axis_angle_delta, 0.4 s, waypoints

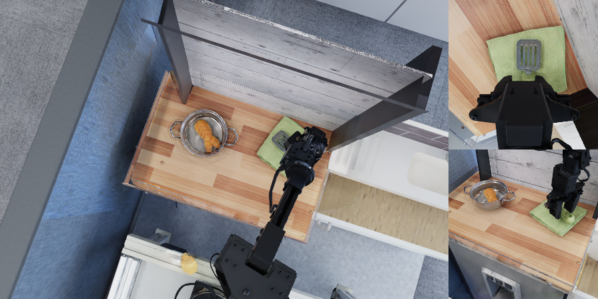R 355 -68 35, -4 1 -100, 87 -48 -4, 32. Camera 224 48 898, 11 3 -99, 33 -94 0

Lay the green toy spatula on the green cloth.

position: -4.1 -0.4 6.0; rotation: -0.41 -0.84 -0.37 2.7; gripper: 5.0
